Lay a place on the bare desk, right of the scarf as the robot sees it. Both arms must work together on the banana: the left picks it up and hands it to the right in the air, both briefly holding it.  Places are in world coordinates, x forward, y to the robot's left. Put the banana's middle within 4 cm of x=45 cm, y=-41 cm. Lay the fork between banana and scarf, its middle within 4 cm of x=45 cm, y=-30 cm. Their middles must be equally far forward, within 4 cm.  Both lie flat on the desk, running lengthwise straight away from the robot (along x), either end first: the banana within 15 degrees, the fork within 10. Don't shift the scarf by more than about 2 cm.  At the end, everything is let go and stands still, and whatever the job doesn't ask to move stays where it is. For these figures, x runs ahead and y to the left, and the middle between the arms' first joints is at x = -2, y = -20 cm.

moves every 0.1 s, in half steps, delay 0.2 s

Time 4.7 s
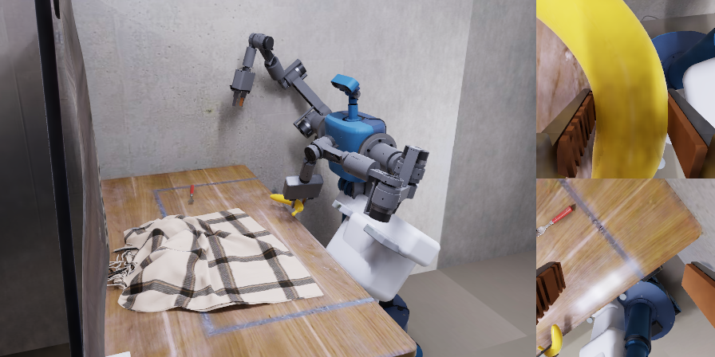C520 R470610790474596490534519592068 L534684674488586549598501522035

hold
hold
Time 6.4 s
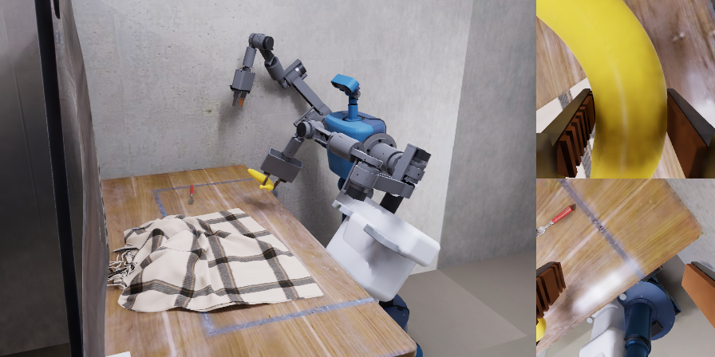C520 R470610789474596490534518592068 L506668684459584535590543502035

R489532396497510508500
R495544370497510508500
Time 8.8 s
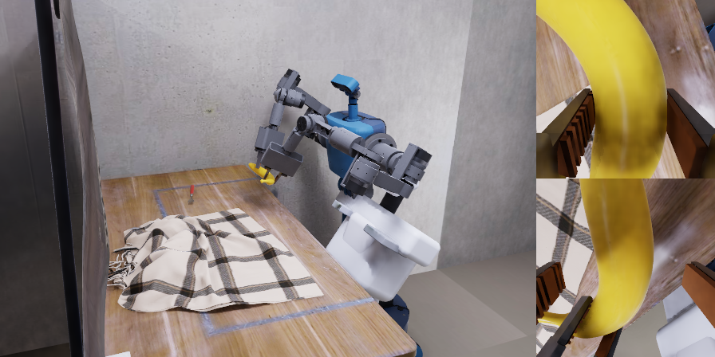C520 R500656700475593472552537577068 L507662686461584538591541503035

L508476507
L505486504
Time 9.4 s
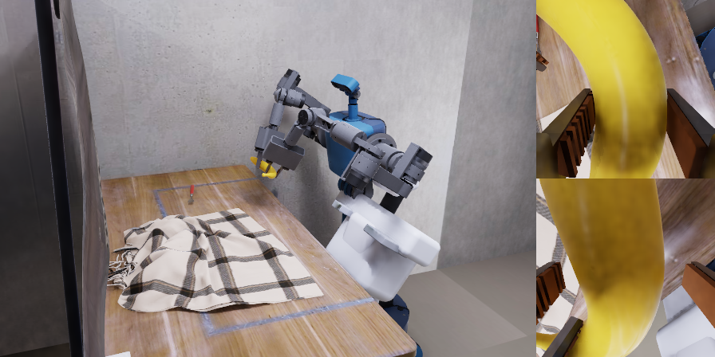C520 R500656700475593472552537577068 L508657687461584539591541504035

R502500501500500500460
R502500501500500500460
R500500500500500500460
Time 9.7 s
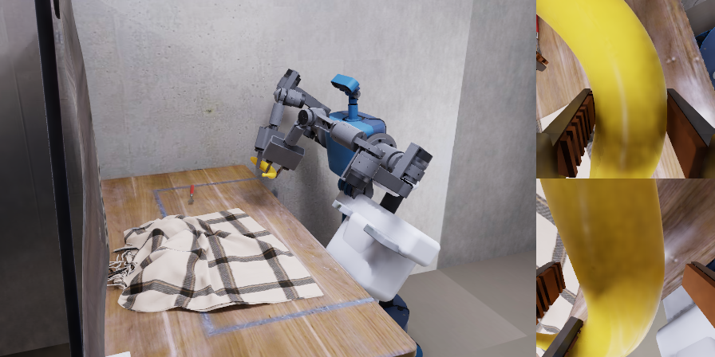C520 R500656700475593472552537577043 L508657687461584539591541504035

R500500500500500500465
R500500500500500500468
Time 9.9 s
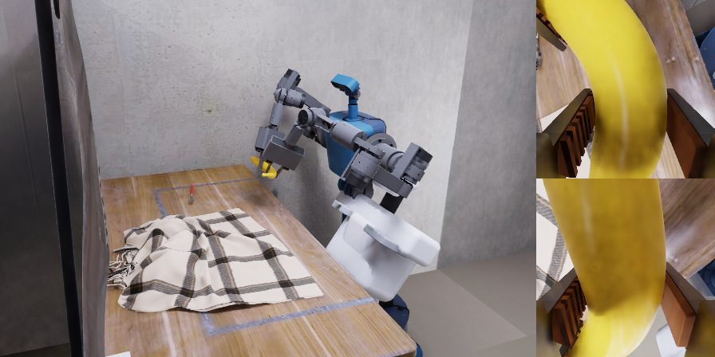C520 R500656700475593472552537577032 L508657687461584539591541504035

R500500500500500500469
R500500500500500500469 L500500500502500501526
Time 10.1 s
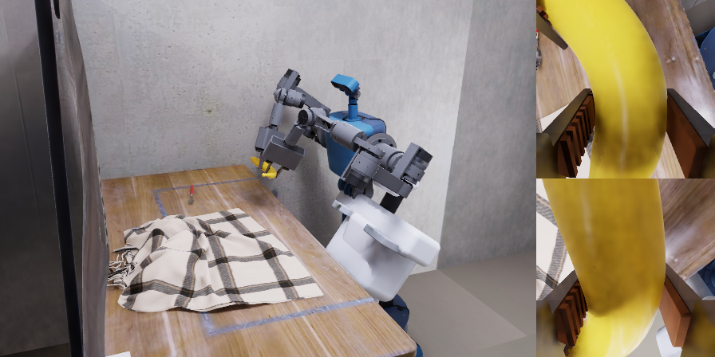C520 R500656700475593472552537577032 L508657687461584539591541504035

L500500500502502501526
L500500500500500500515
hold
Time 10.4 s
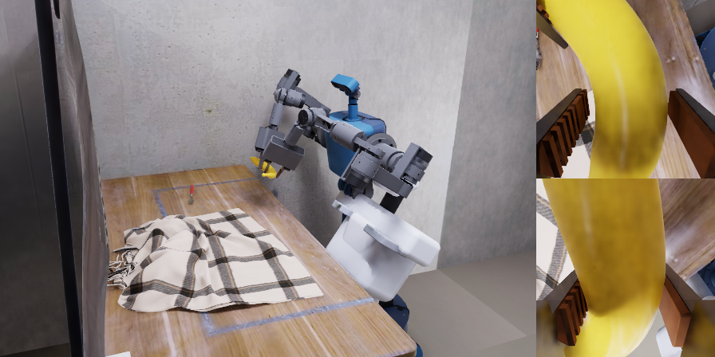C520 R500656700475593472552537577032 L508657687461584539591541503060

hold
hold
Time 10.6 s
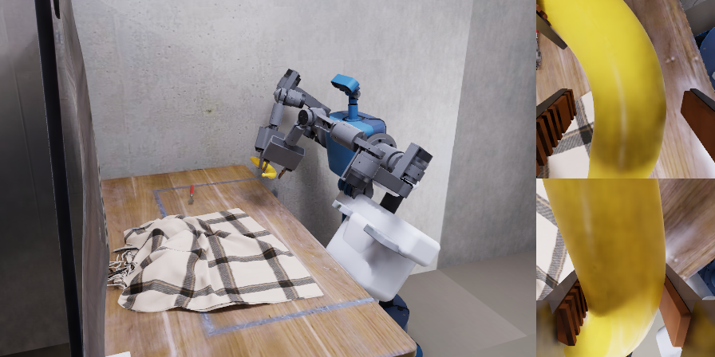C520 R500656700475593472552537577032 L508657687461584539591541504060

L504490495500500500508
L508480490501500498508
L510476489
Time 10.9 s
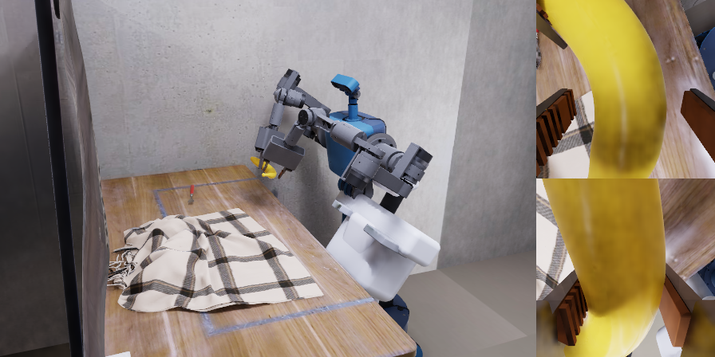C520 R500656700475593472552537577032 L509656687461583539591541504066

L510476489
L510476489
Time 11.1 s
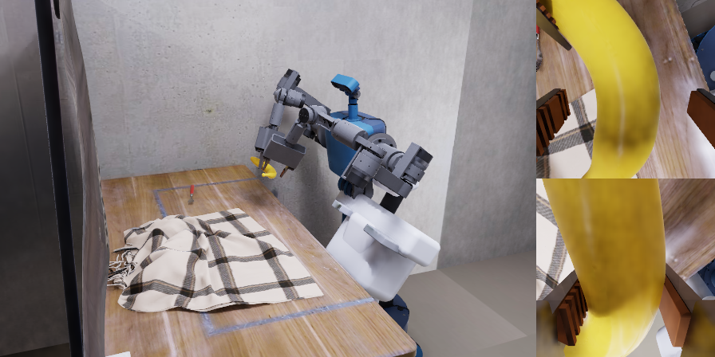C520 R500656700475593472552537577032 L510654686462584539592540504067

L510478489
L510478489
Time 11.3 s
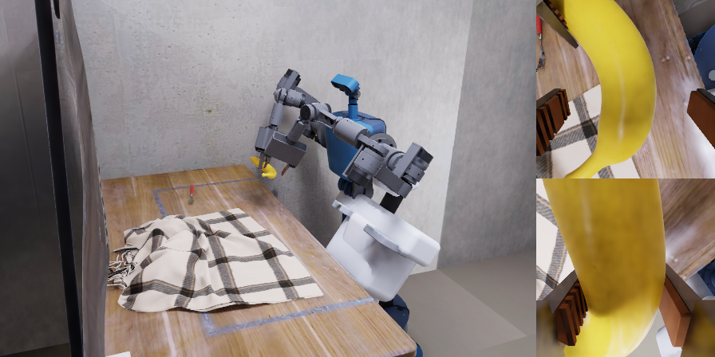C520 R500656700475593472552537577032 L511651684462584539592540504067

L510478489
L509480486
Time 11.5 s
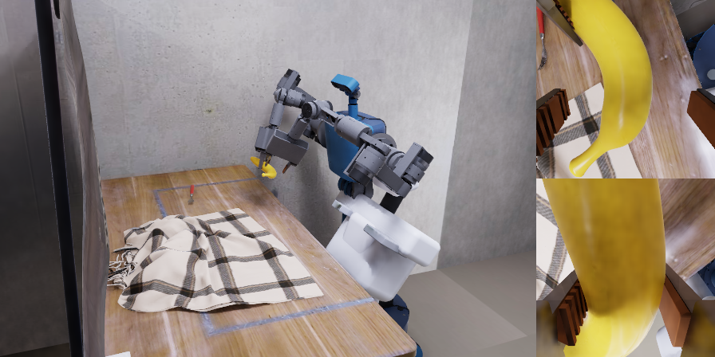C520 R500656700475593472552537577032 L512649683462584539592540504067

L510480485
L510480485
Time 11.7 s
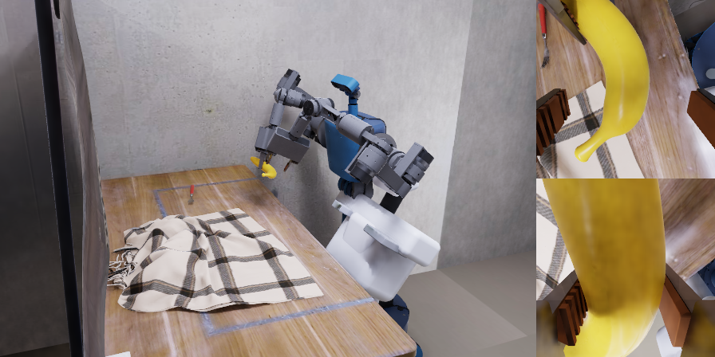C520 R500656700475593472552537577032 L513647682462584539592540504067

L510480485
L511480483
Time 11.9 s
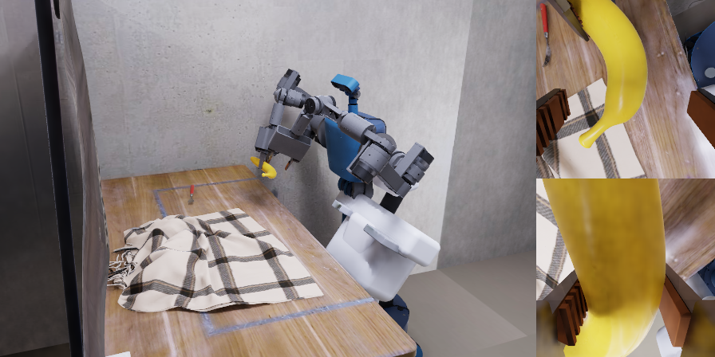C520 R500656700475593472552537577032 L515645680462584539592540504067

L511480483
L510480485
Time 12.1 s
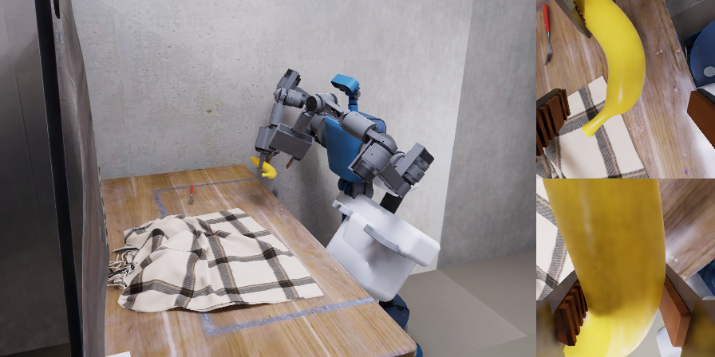C520 R500656700475593472552537577032 L516642678462584539592540504067

L512482485
L508488490
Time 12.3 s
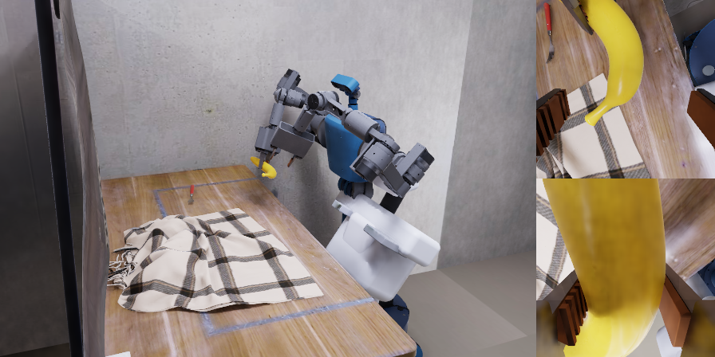C520 R500656700475593472552537577032 L517640677462584539592540504067

L501496496
hold
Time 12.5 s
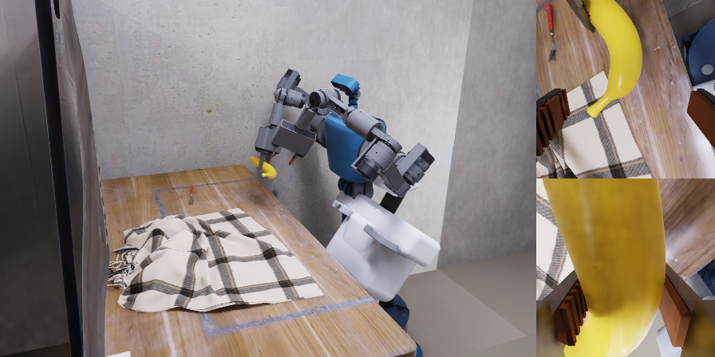C520 R500656700475593472552537577032 L518639675462584539592540504067

hold
hold
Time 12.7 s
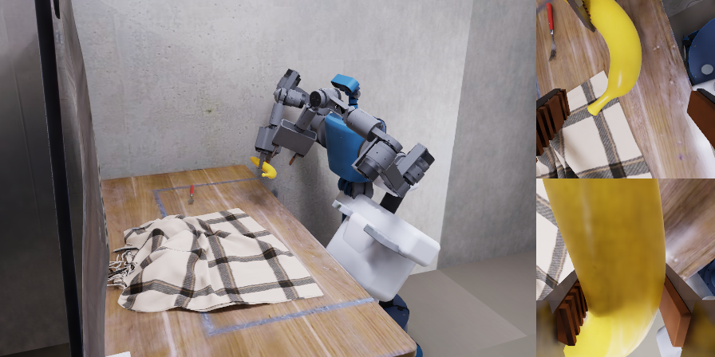C520 R500656700475593472552537577032 L518639675462584539592540504067

R499500502500502500490
R493502506499508497490
R486506510496516494490
R479512516493524491490
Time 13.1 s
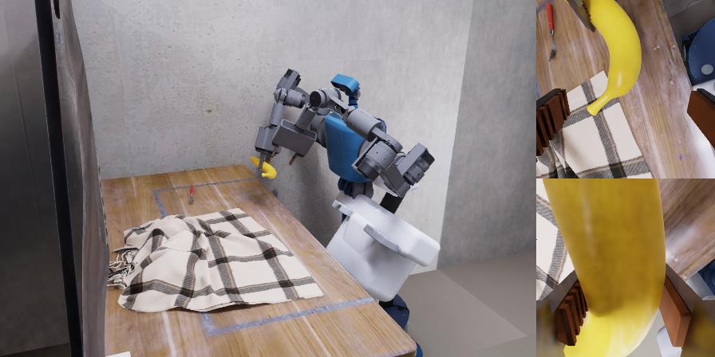C520 R499656700475593472554537575032 L518639675462584539592540504067

R473514522493532489490
R467518526492538486490
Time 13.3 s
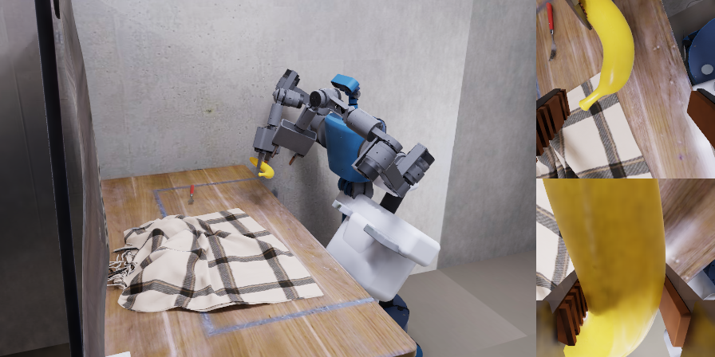C520 R497658702476593472562537569032 L518639675462584539592540504067

R466522530490542486490
R464524534491546484490
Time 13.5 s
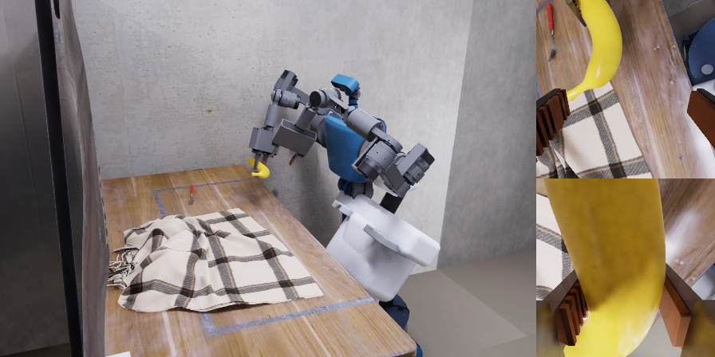C520 R494659705476593473573536558032 L518639675462584539592540504067

R461528537490550481490
R459532540490552481490
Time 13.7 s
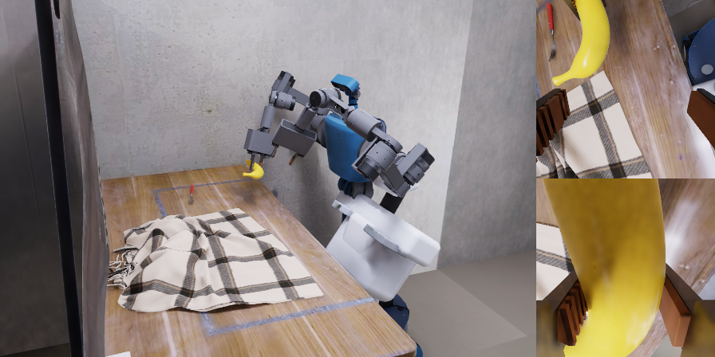C520 R490662708477594473585533542032 L518639675462584539592540504067

R460536545491554484490
R464538546491554484490
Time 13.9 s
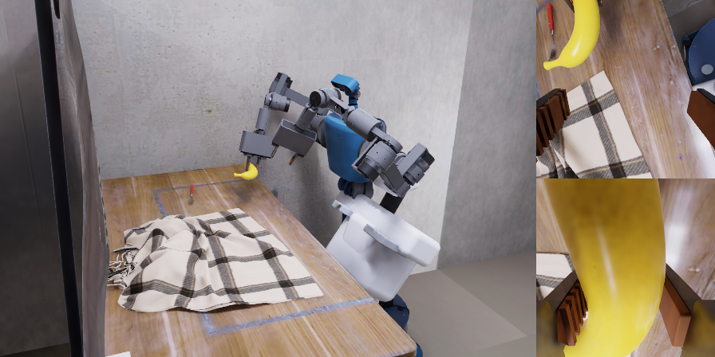C520 R485665713479594474593527523032 L518639675462584539592540504067

R466538547492554482490
R467538548494554483490
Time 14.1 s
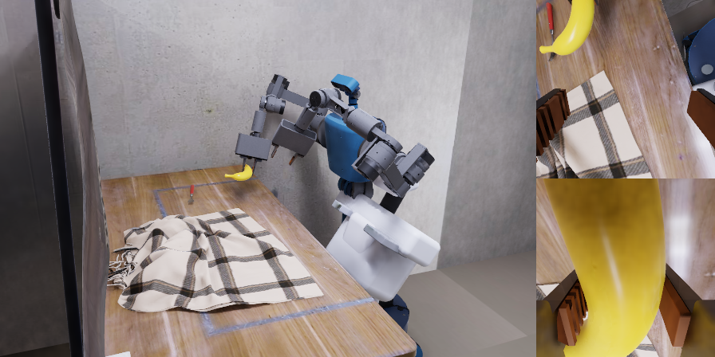C520 R481669718479595475598522501032 L518639675462584539592540504067

R470538546493552485490
R474538546494548487490
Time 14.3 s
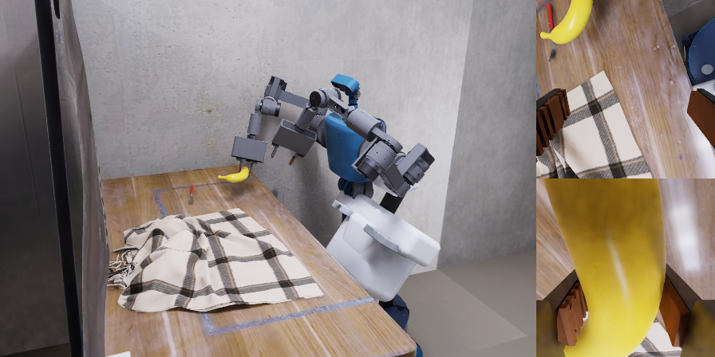C520 R478674722480595477597515480032 L518639675462584539592540504067

R478536543494544487490
R482530538495540490490
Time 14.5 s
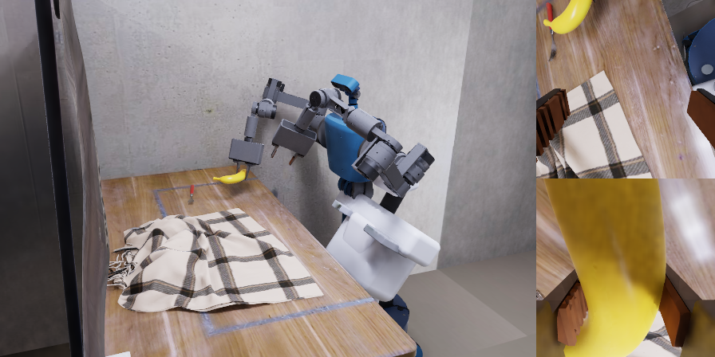C520 R475678728481596478592509461032 L518639675462584539592540504067

R486526533497534490490
R490522528498526493490
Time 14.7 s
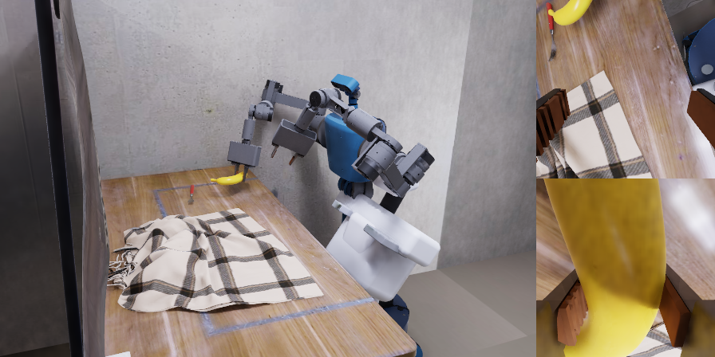C520 R473681732482596479585505447032 L518639675462584539592540504067

R492516521498520495490
R496510511499512497490
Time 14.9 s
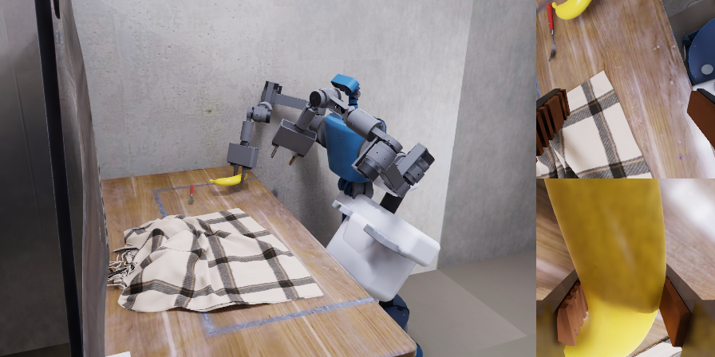C520 R472683735482596480579502438032 L518639675462584539592540504067

R498504506
hold
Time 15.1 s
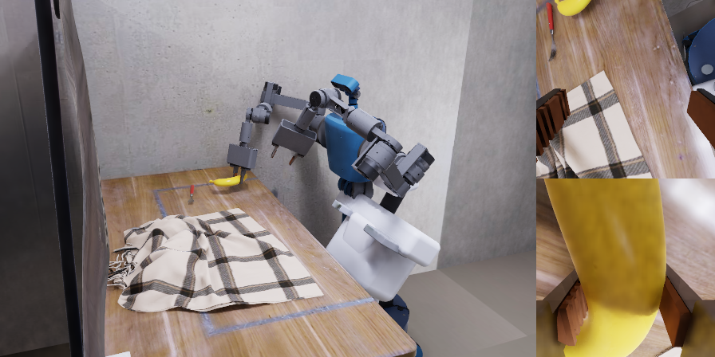C520 R471685736483596480576500435032 L518639675462584539592540504067

hold
hold
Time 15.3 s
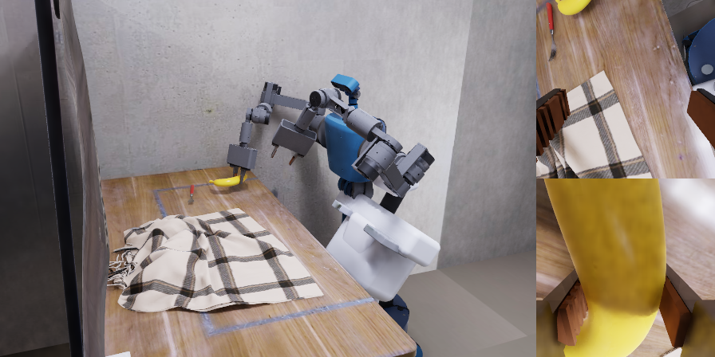C520 R471685736482596480576500435032 L518639675462584539592540504067

hold
R500512500
R500524500501502498490
R499528502
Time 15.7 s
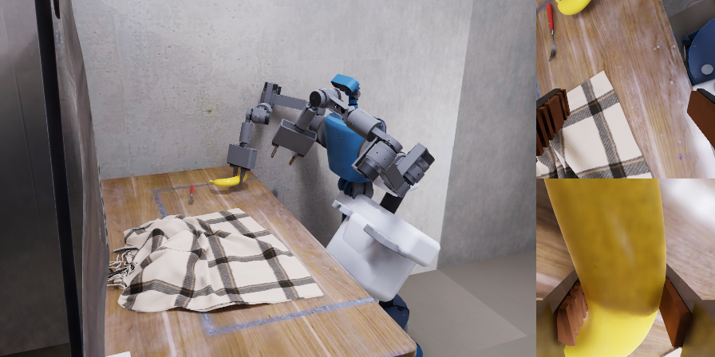C520 R471686737482596481575501434032 L518639675462584539592540504067

R502528501
R502520501
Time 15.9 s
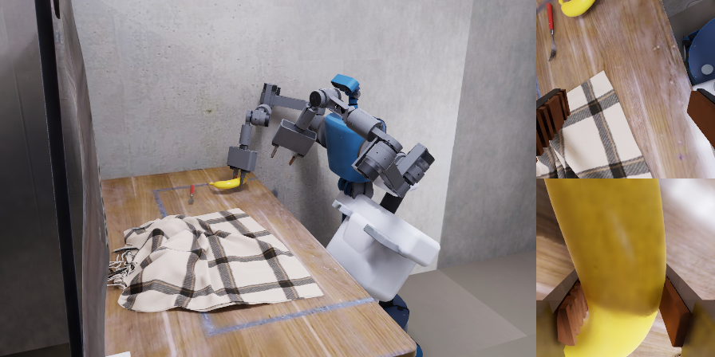C520 R471689737483597481575500434032 L518639675462584539592540504067

R500514500
R500512500
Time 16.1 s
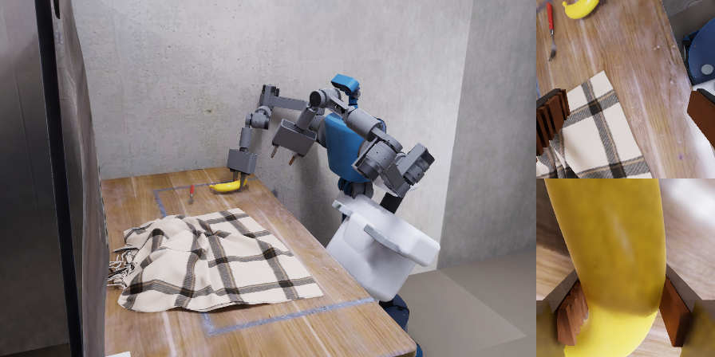C520 R471691737483597481575500434032 L518639675462584539592540504067

R500506500501500498523
R500502500501500498523
